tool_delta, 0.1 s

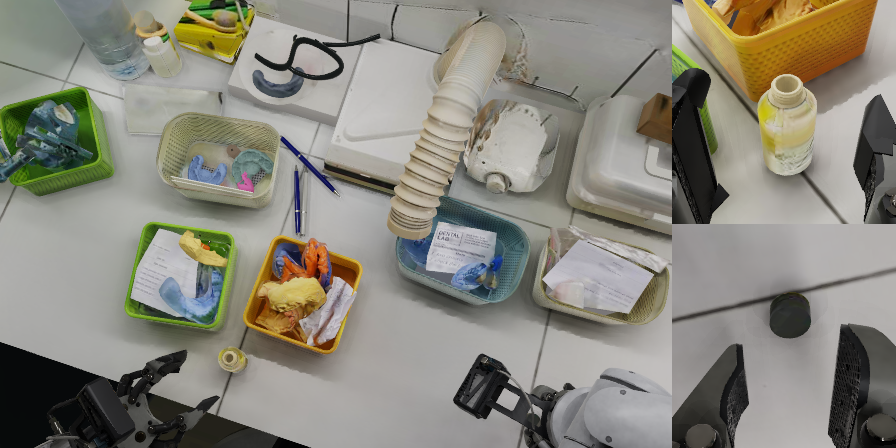R 262 850 -36, 1 100 0, 54 0 84, 34. L -172 805 16, 79 12 60, 61 0 -80, 55. Camera 891, 0 97 26, 100 0 0

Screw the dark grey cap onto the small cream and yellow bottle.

R501499500500500500501 L500500500500500500499
